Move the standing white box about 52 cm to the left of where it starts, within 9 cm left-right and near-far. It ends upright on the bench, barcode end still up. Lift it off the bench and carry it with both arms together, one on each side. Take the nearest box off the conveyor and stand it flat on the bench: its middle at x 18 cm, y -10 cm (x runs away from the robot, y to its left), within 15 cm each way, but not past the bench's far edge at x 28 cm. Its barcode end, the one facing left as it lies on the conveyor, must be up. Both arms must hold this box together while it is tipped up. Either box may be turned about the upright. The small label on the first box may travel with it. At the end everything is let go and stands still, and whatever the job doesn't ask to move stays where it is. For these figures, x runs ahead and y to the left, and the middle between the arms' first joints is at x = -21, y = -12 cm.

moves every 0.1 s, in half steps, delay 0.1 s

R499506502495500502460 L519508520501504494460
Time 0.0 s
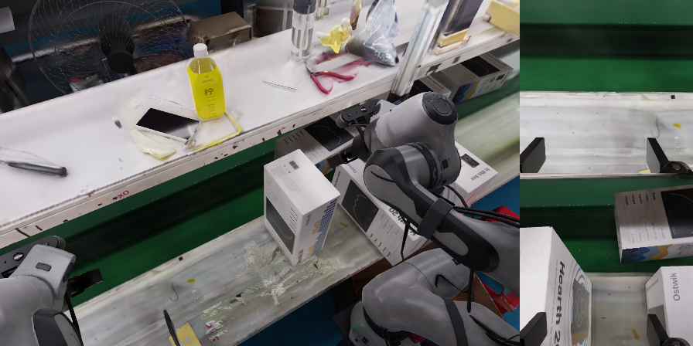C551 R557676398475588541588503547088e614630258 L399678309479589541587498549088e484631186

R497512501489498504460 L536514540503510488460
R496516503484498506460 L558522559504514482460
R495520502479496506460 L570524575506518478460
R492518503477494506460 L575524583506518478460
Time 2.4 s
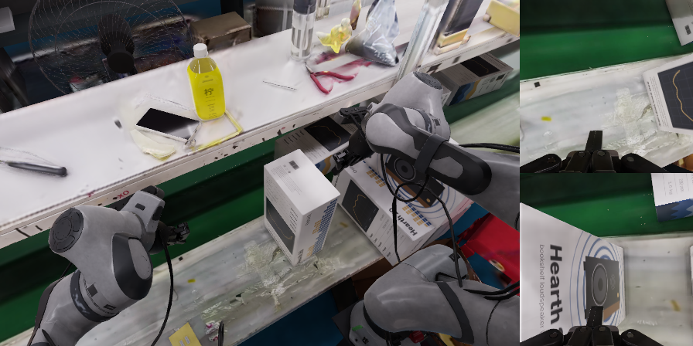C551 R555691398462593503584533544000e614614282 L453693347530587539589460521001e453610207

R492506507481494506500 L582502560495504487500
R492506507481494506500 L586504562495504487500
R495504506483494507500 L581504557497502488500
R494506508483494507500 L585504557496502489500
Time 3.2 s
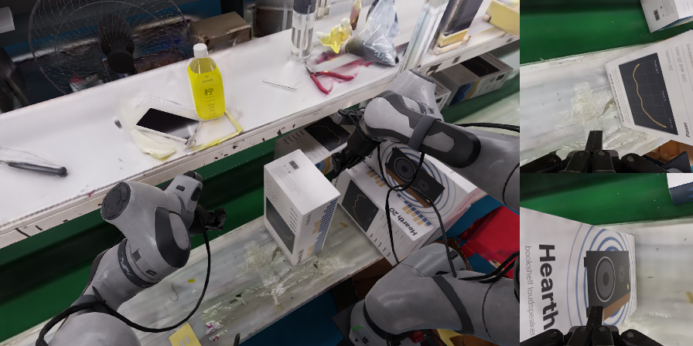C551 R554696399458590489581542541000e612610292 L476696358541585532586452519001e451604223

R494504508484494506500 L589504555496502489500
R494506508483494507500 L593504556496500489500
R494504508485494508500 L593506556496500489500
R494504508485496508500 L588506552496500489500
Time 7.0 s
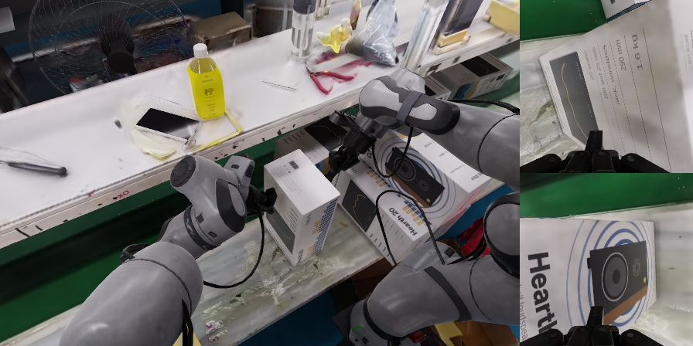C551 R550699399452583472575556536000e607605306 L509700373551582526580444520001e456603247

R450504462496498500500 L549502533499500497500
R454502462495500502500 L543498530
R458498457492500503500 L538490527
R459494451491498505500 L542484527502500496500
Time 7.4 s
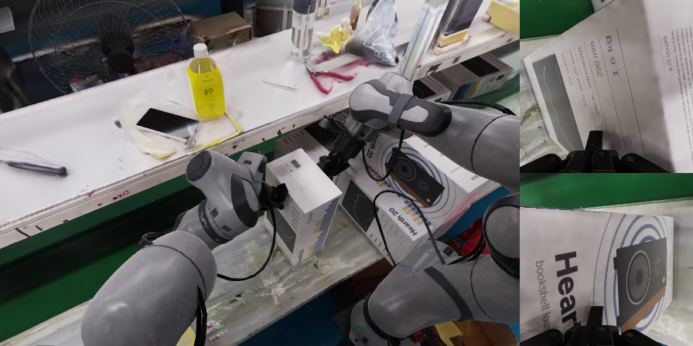C551 R544700395452582469574557537000e606605306 L515700376552582526580443520001e457604251

R456486449490498506500 L546474529504500495500
R450480447488498507500 L549464533504500495500
R450460447489496508500 L548444534507498495500
R449442449489496508500 L548424534508498493500
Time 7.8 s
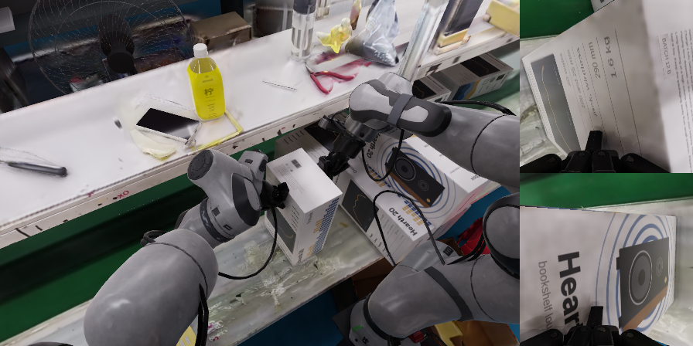C551 R544700395452582469573557536000e606605306 L516700377552582526579443521000e458604252

R450428451491496509500 L549410533510500494500
R451416454491496509500 L549396531511500492500
R450424451491496509500 L549402526511502492500
R450436447491496509500 L550412520508502493500
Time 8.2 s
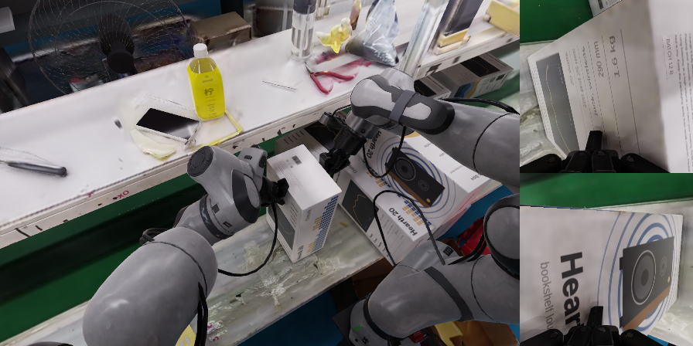C551 R544695396451581469573558536000e607605306 L515696379551581528579442522000e457604252

R449450444489496508500 L551424514506504492500
R450460442490496506500 L552432512505504494500
R449462444490494506500 L552436512505504494500
R449462444490494506500 L552436512505504494500
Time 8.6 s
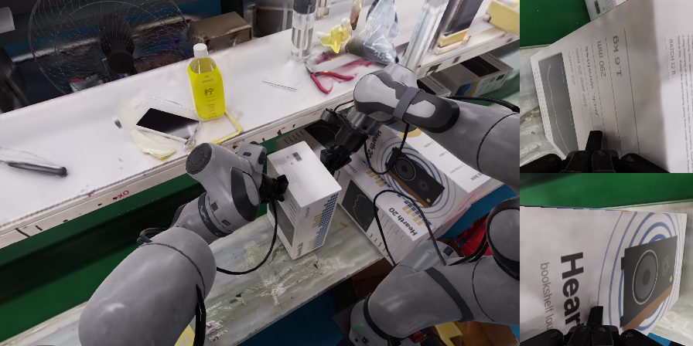C551 R544694395451581468573558536000e607606305 L515695379551581529579442522000e457604251

R449462446492494507500 L552434512505506494500
R449462446492496507500 L552434512505506494500
R448462448492496507500 L552434512505506494500
R448462448492496507500 L554436513506506492500
R439462439490494506500 L546434507508502493500
R427462431490494506500 L538434501509500491500
R406462419488494505500 L516434486509500491500
R390462406488494505500 L499434470506502492500
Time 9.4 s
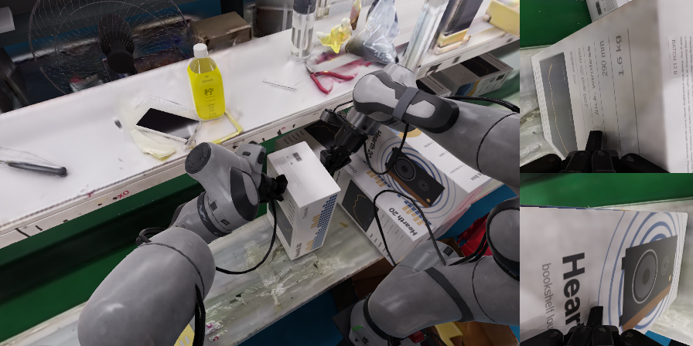C551 R543694394452581468573558536000e607606305 L514695379551581529578442523000e457604250

R397462410488494507500 L507436472506502492500
R386462404488494510500 L497436461506506492500
R379462401488496510500 L491438451506508492500
R391462409490498511500 L503438462506508492500
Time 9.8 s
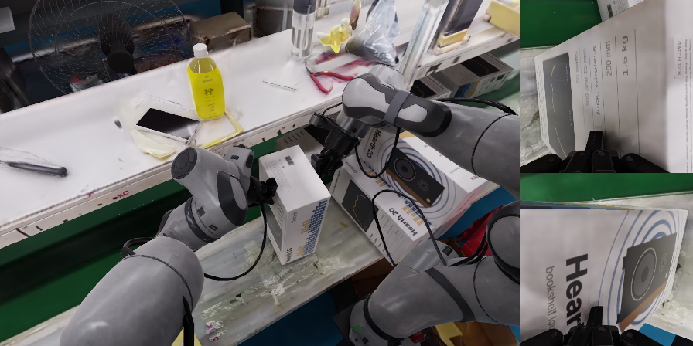C551 R536693389454582464574557537000e606606304 L506695375550581529578443525000e455603245

R392464412490498511500 L503438462506506492500
R386464409492498512500 L496440458505506494500
R376464404492498512500 L483442452505506494500
R388466414493500510500 L496444462505508494500
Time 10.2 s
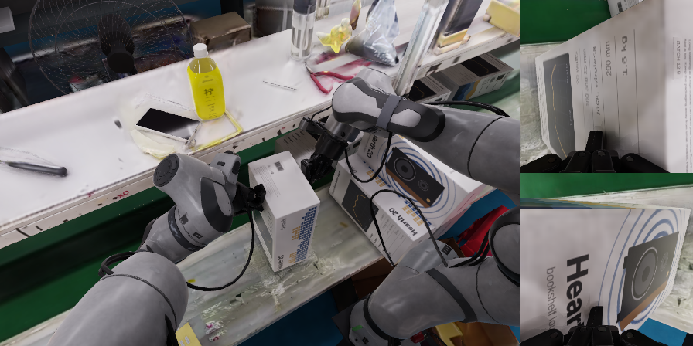C551 R529693383455581462573558537000e606606304 L498694369550582528578443526000e453603239

R382466409493500510500 L490444457505508494500
R403466421493500510500 L510444469507508495500
R395466415493500510500 L501446462507508495500
R384464410493502510500 L489446454505508494500
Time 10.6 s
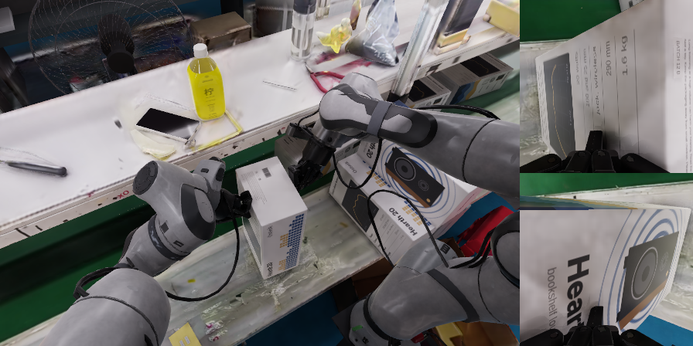C551 R521693378456581460573558537000e606606304 L490694365550582528578443526000e452603232

R372464402493502510500 L475446446505508494500
R387464412494502508500 L492446456506508492500
R410466425496502509500 L515446469506508492500
R408464424496502509500 L512448466506508492500
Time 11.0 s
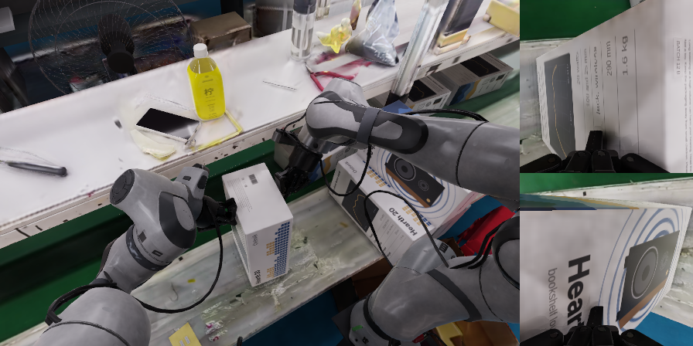C551 R512693372457581459573557537000e605605304 L481694359550582528578443526000e451604227

R395464420495502511500 L501450458505508494500
R378462409495502511500 L482452446504508493500
R391464418496502509500 L495450455504508491500
R412466430494502508500 L516450468506508492500
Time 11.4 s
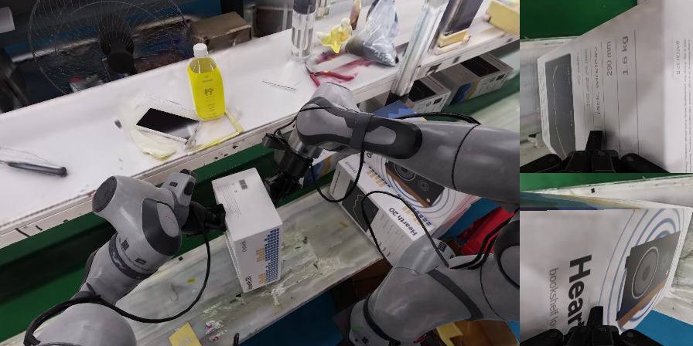C551 R504692367457580458572558538000e605605304 L473694354550582527578443527000e450605222

R407466430494504508500 L513454464506508492500
R394466426494504508500 L502456454504510491500
R374466416496504509500 L484458441504510491500
R361468410496502509500 L473458433504510491500
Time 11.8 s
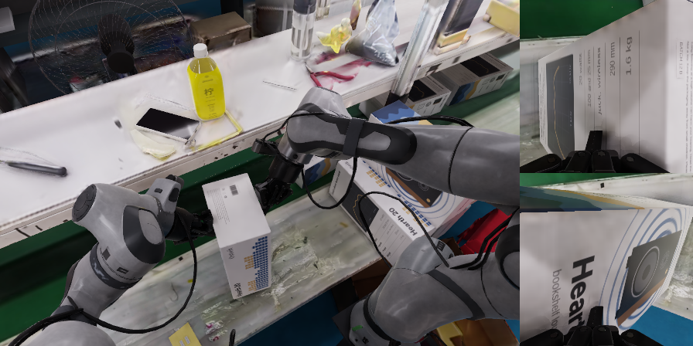C551 R498692362457580457572558537000e604605304 L466693350550582527578443526000e450606217

R384468423496502507500 L494458448504508491500
R385468426495504506500 L499458448504508491500
R382464431495504506500 L500460446505510489500
R371462428496504509500 L490460437503510488500
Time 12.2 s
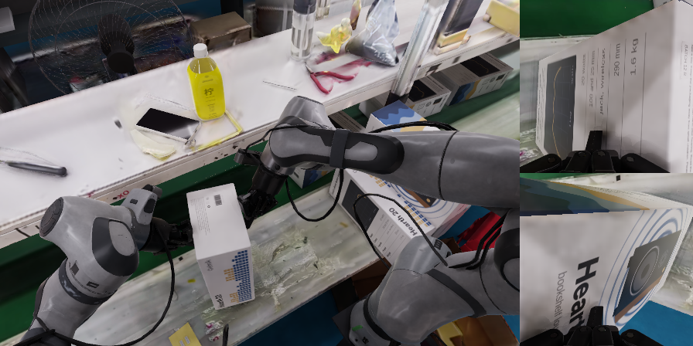C551 R488692354458579456572559538000e601604306 L456693343550582528578443527000e450608212

R359462424496504507500 L482462433503510488500
R355462423496504507500 L479462430505510489500
R354462424496504507500 L481464430505510489500
R354462424496506507500 L482464431506510487500
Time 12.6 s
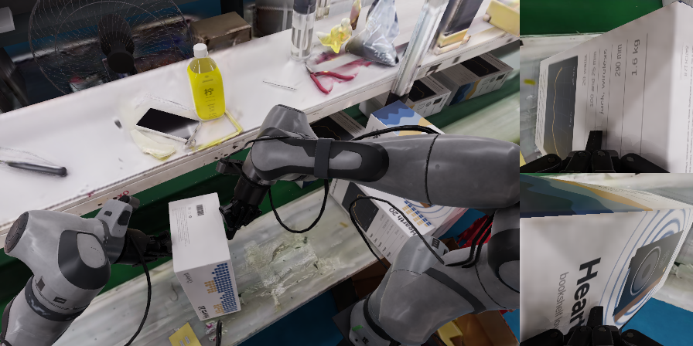C551 R476692345459579455571559538000e597604308 L444693335550582528577443528000e451609207

R354462426496506509500 L484466432506510487500
R379462443496506509500 L510466447504512487500
R379462443496506509500 L512466448504512487500
R374460443496508509500 L510468447504512487500
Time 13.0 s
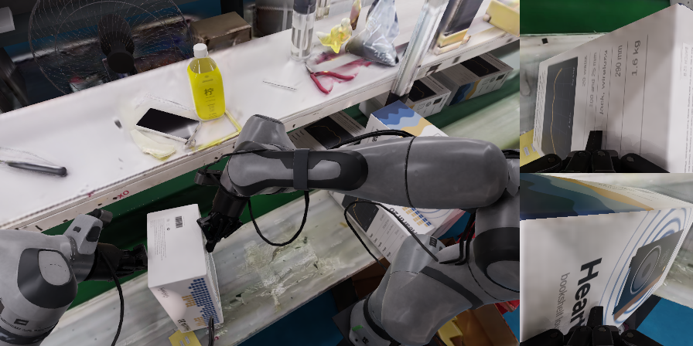C551 R466692338459579454571559538000e591603310 L433693328550581529577442528000e452611204

R363458435496508509500 L499468442504512487500
R379458443496508509500 L512464452504512487500
R373456440496506509500 L508462453504512487500
R370456439495506511500 L505462453504512487500
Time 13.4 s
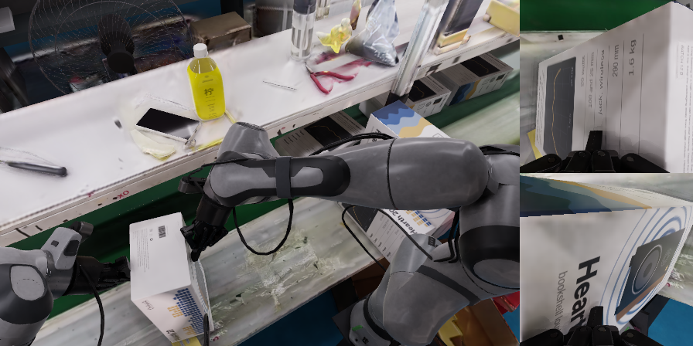C551 R457693332460578453571559537000e585603312 L425694321551581529576442528000e453612202

R360454431495508511500 L496462449504512487500
R376456439495508511500 L512462461504512487500
R399458453497508512500 L532464476504512487500
R393458450495508511500 L528466474504514487500
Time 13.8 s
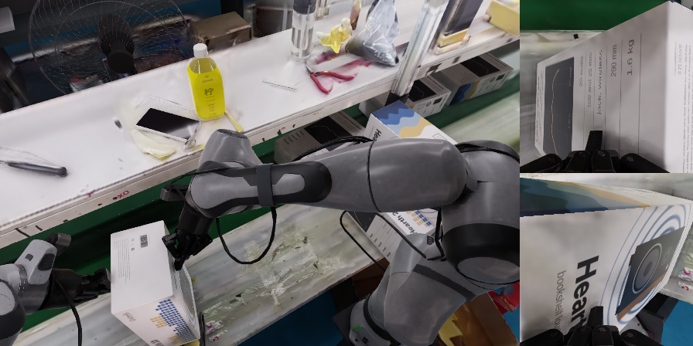C551 R448693327460578452571560537000e580603314 L416694316550581531576442528000e453612201

R381458442494508513500 L519470465504514487500
R367458431494508513500 L506472456503512484500
R380458437494508513500 L517470466503512484500
R375462432494508513500 L512472466503512484500
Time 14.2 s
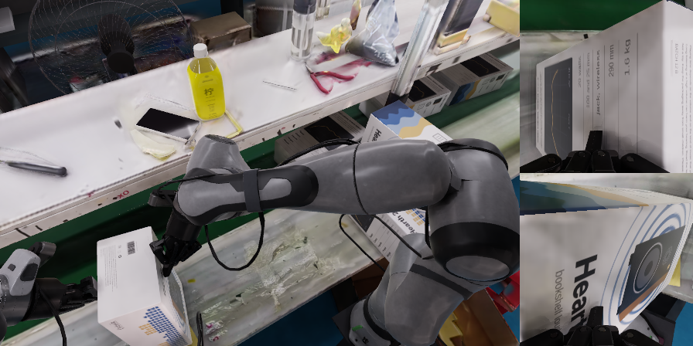C551 R442693323459577452571560537000e575603315 L410694311550581531577442528000e453612201

R370462430494508513500 L509474464503512484500
R380458437494508513500 L519474471503512484500
R380458437494508513500 L519474471503512484500
R381458438494508513500 L522474473503514484500
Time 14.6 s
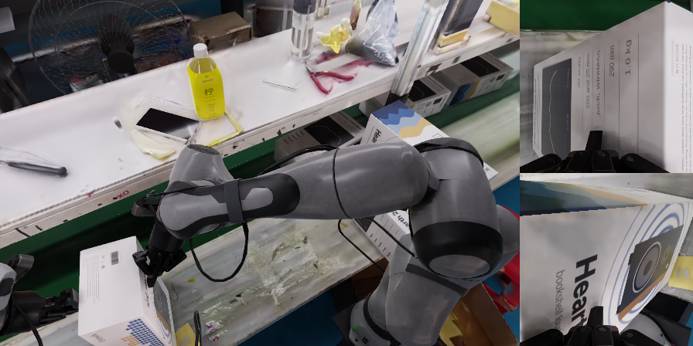C551 R433694317459577451570561537000e568605316 L401695305549581532576442529000e452612202

R388456443493510514500 L528474478505514485500
R393456445493510514500 L536474482506514483500
R407460453494510513500 L549478491504514482500
R419464460493510510500 L562484497503516481500
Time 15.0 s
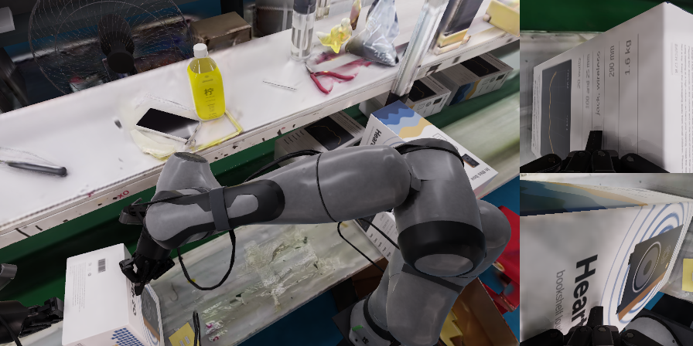C551 R427695314458576451570561536000e564606317 L395696302548581533576443529000e451611203

R428472465493510510500 L571492501503516481500
R434476467493510510500 L574496503503516481500
R435472468493510510500 L576492504503514481500
R441472471496510509500 L573492505504514482500
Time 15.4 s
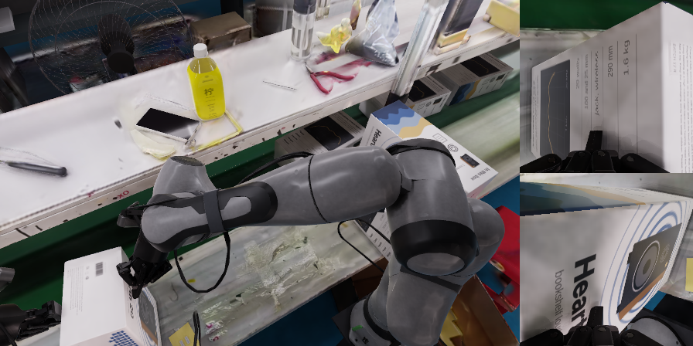C551 R425697313459576450571561534000e562607318 L394697301549581532576443529000e450610205

R446478474496508509500 L572494504502514483500
R448482475496508507500 L569498505501512485500
R451488476496508507500 L567500504501512485500
R456492476497508505500 L564504502500512487500
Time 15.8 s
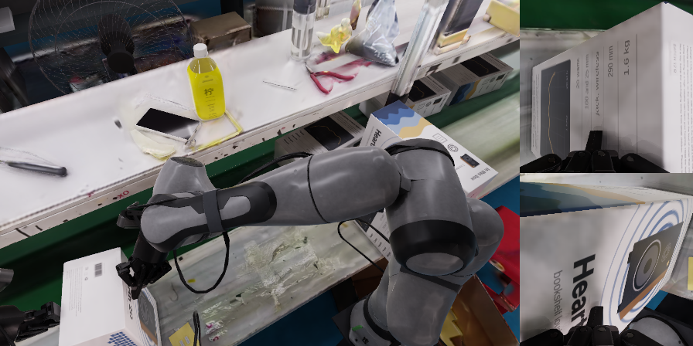C551 R425697312459576449571562533000e562607318 L394698301549581533576442529000e450610205

R458494477497508505500 L564504502500512487500
R457492479497508505500 L564504505500512487500
R458492482499508506500 L566502506500512487500
R458492482499508506500 L566502506501512485500
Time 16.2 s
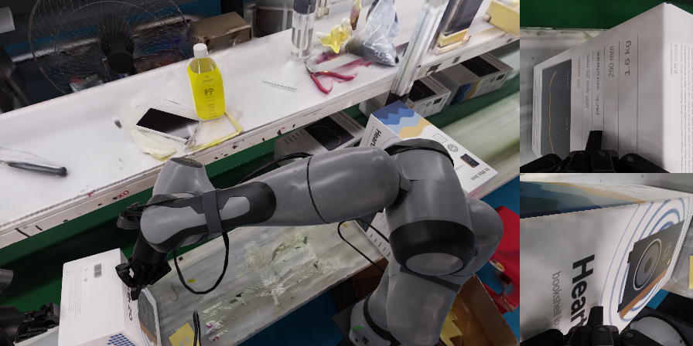C551 R425697312459575449571562533000e561607318 L393698300549581532576442529000e450610205

R458492482499508506500 L566502506501512485500
R458492482499508506500 L566502506501512485500
R458492482499508506500 L566502506503512486500
R458492482499508506500 L566502506503512486500
R457492483499508506500 L566502506502512487500
R472498489500506504500 L545504504501508489500
R487506494 L524506501501504494500
R503508499499506502500 L506506496499502497500
R518512504499506502500 L490506493500500500500
R541510516502506501500 L468506484501498503500
R564508529504506500500 L449506473500498504500
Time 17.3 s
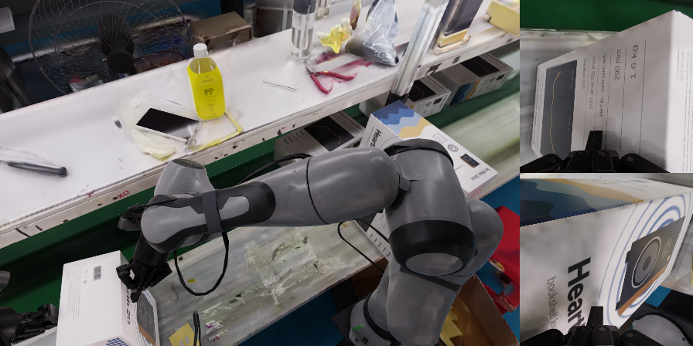C551 R426699311458574447572562531000e562606318 L391698300547582534576443531001e450610205

R574518554509508500500 L445502471500498504500
R576528568512510499500 L450502471500500504500
R573540578514512498500 L453502473499500506500
R557534561512510497500 L467504477
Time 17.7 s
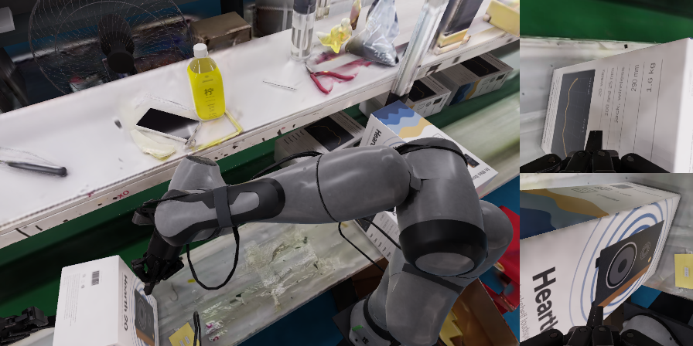C551 R434702318458576450573561530000e566605318 L383697298544582537576444533001e449610206

R549542564516510499500 L472502480500502504500
R544546568519510498500 L473500482502502505500
R545554580523510498500 L470498483502500505500
R542544565520508496500 L477500482
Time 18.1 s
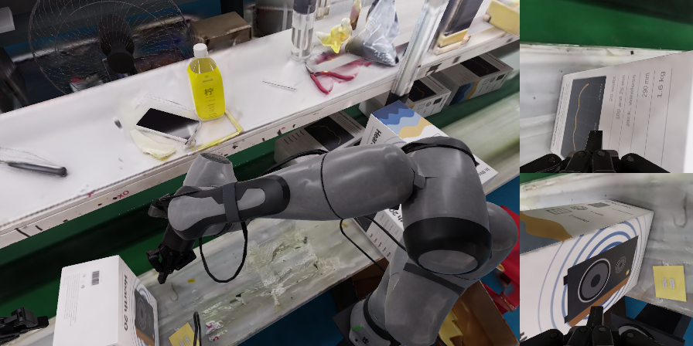C551 R438708327456578456575559530000e567605318 L379696298541583539577446534001e448609207

R540544569521506497500 L480498486503500504500
R537548574524506496500 L481496489503500504500
R537556585526506497500 L479492492505500504500
R531546569521506497500 L485494490
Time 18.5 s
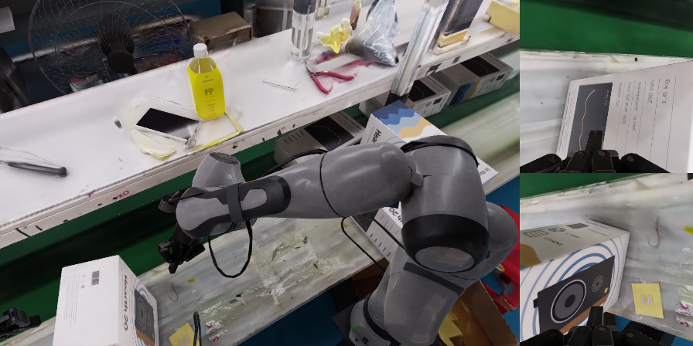C551 R442713336456582463577555533000e567605319 L376694298538583541577447535001e448609207

R527550571523504498500 L487490496504500502500
R527554578526504497500 L489488499505498503500
R529562587529504496500 L488484503506498501500
R524550570522504495500 L495488502506498501500
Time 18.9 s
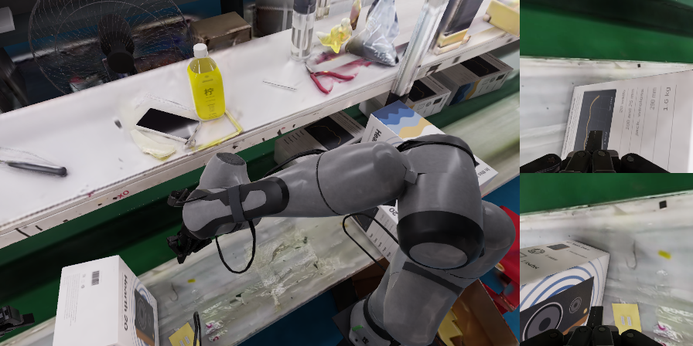C551 R445720346456585471578552536000e566606320 L373692299536583543578448536001e448609207

R525552572524504496500 L496484505506498501500
R524552578527504495500 L497482510506498501500
R528556589529502494500 L497478514509496500500
R524546570524502496500 L504480511507498499500
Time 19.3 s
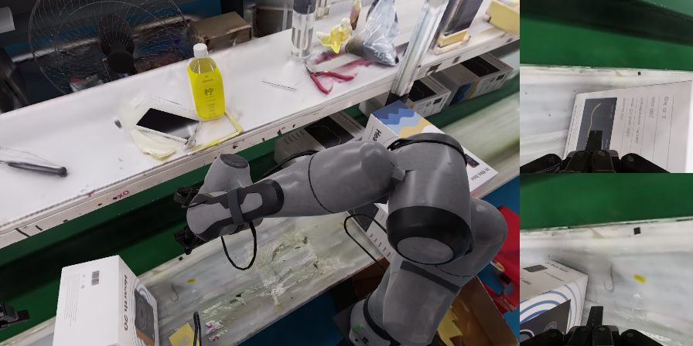C551 R447726355458589481580546539000e563607322 L371690301533582546578449536001e448609207

R524546574524502496500 L505478513507498499500
R524546578526502497500 L507476517507498499500
R526550588529502496500 L507472521509496500500
R524542570524502496500 L508478515506498501500
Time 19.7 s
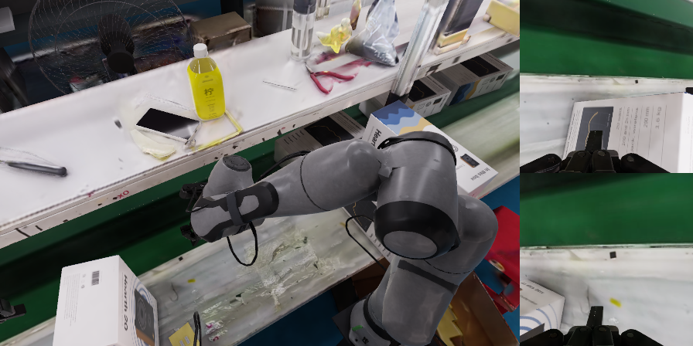C551 R450732365459591490581541542000e560608325 L370687303532581549578448536001e448609207

R525542572526502497500 L510476516507498499500
R525542577529502496500 L511474519507498499500
R529546587530502497500 L513470524509496500500
R524536570524502496500 L514476518507496499500
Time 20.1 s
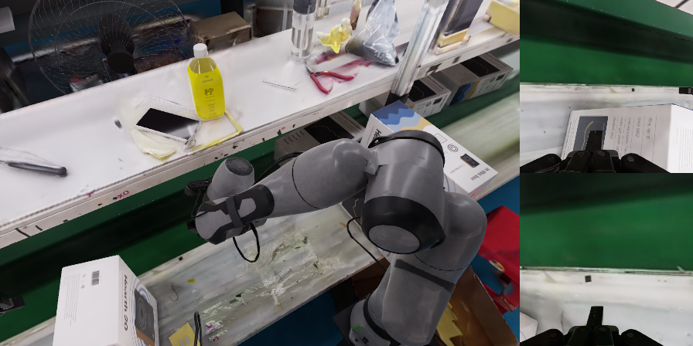C551 R453738376461592500582535545000e557610327 L369684306530580552578448536001e448610206

R525536572524502496500 L515476519507498499500
R525534577528502498500 L517476520508498497500
R527536587530504499500 L517474524510496498500
R522528564525504499500 L516478517508498497500
